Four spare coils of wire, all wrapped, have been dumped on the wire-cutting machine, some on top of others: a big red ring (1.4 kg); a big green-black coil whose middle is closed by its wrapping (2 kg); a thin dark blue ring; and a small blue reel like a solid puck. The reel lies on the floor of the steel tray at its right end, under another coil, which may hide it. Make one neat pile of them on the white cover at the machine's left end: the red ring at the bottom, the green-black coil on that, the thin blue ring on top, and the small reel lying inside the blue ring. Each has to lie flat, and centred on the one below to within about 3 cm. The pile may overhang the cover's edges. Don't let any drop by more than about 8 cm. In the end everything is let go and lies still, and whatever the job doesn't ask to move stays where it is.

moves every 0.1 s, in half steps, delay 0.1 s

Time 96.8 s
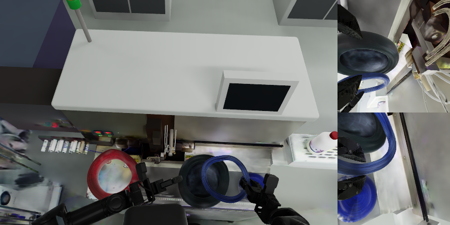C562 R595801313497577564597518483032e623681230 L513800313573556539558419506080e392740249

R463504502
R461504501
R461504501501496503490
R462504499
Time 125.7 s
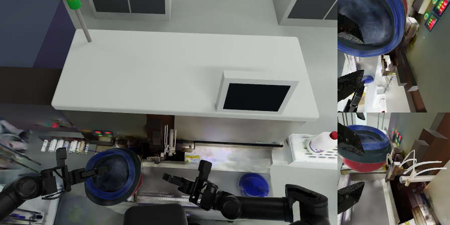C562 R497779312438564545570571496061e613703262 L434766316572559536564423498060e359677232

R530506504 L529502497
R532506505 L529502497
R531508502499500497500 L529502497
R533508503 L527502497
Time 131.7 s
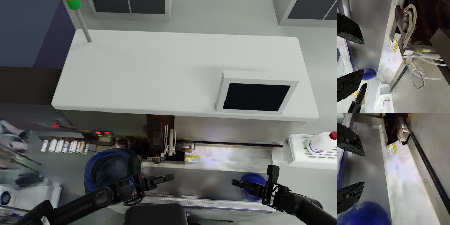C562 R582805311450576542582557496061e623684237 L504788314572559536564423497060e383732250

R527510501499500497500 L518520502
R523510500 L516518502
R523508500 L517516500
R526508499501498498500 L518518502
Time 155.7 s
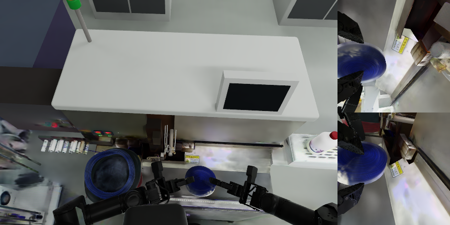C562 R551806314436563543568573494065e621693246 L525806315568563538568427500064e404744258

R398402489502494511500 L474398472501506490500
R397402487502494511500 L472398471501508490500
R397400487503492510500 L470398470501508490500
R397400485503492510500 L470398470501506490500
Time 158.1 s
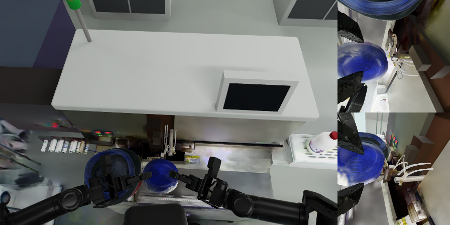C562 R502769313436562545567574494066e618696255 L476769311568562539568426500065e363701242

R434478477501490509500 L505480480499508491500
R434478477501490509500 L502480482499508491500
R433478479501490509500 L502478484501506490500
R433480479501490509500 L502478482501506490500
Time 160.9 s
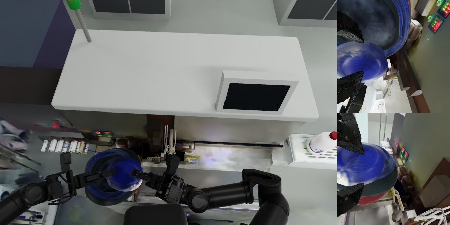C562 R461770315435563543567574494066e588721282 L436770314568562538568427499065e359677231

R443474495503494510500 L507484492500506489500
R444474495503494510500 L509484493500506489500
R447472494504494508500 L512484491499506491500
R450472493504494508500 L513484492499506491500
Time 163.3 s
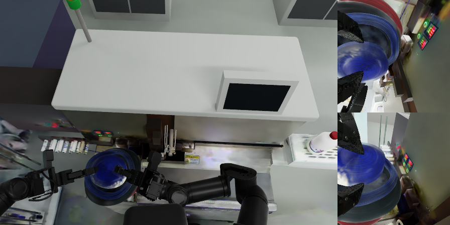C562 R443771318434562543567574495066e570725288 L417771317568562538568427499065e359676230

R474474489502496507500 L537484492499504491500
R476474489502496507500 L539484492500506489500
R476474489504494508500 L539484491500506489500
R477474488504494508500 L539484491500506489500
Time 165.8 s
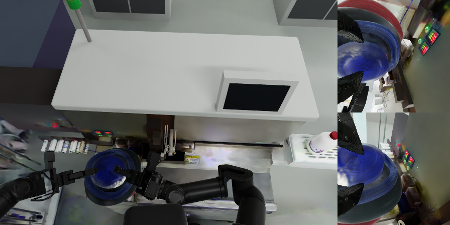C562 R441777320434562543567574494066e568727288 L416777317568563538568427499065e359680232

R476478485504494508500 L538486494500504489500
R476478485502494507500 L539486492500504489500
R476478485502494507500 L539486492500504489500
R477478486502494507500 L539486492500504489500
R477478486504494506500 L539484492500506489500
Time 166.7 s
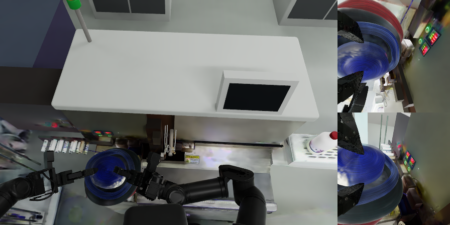C562 R441777319433561542565575496066e569727287 L415777317570562537567426498065e359681233

R504494501 L499494502500502494500
R509490499 L493492502
R513486498 L489488502
R526466499 L475466504
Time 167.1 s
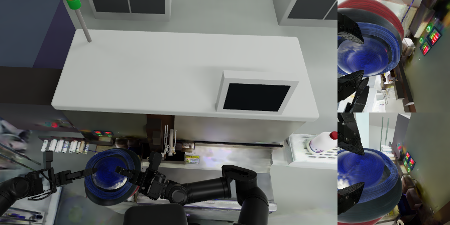C562 R442776319431559542564577497063e572726287 L415776317572559536564423498061e359682233

R542450502 L458450504
R550434503 L446434508
R552430502 L447430507
R533456503 L466454507
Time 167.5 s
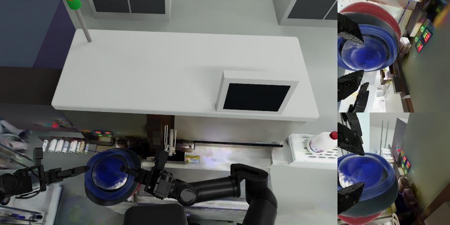C562 R450766318431559541564577497062e579722287 L407766317573559535564423498061e359678231

R513484505 L488484504
hold
hold
hold
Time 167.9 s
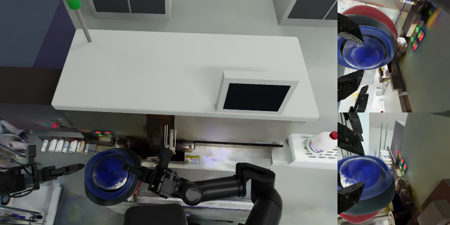C562 R452762319431559542564577497062e583720286 L404763318572559536564423498061e360675230

hold
hold
hold
hold
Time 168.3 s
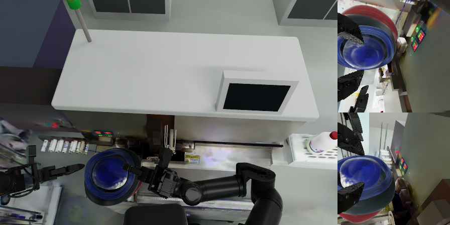C562 R453762319431559542564577498062e583720286 L404762318572559536564423498061e360675230

hold
hold
hold
hold
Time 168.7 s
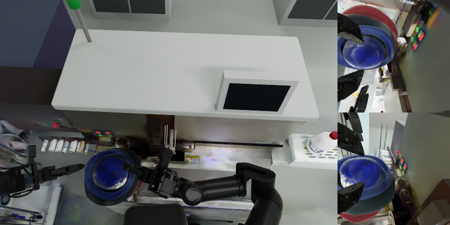C562 R453762319431559542564577498062e583720286 L404762318572559536564423498061e360675230

hold
hold
hold
hold
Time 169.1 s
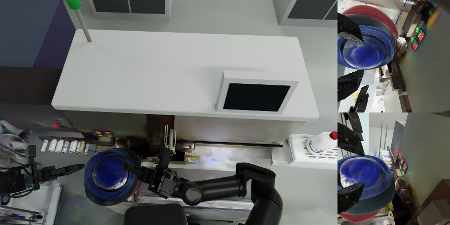C562 R453762319431559542564577498062e583720286 L404762318572559536564423498061e360675230

done
